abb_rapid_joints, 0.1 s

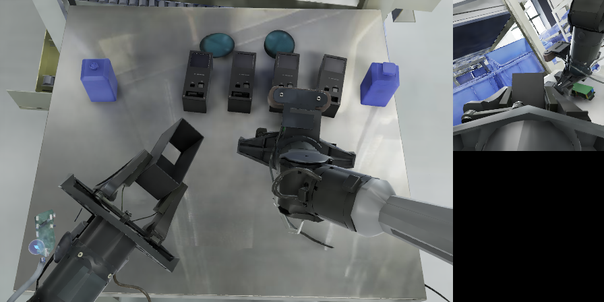R joints 53 96 -53 -51 42 95, 311 -91 52, 61 -8 -79, 13 99 -1, 58. L joints -80 62 -8 -55 -63 -115, 200 94 181, 84 -54 0, -46 -71 -53, 40. Camera -4 20 712, 41 -1 -91, 1 -100 2
T_ROB_R: MoveAbsJ [52.7,96.5,-53.4,-51.4,42.2,95.2], vmax, fine, tool0;
T_ROB_R: g_MoveTo 58.0;
T_ROB_L: MoveAbsJ [-79.5,61.6,-7.8,-54.8,-63.1,-115.4], vmax, fine, tool0;
T_ROB_L: g_MoveTo 40.1;

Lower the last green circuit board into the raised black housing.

T_ROB_R: MoveAbsJ [51.4,98.2,-53.2,-53.1,40.1,97.1], vmax, fine, tool0;
T_ROB_R: g_MoveTo 58.5;
T_ROB_L: g_MoveTo 0.0;
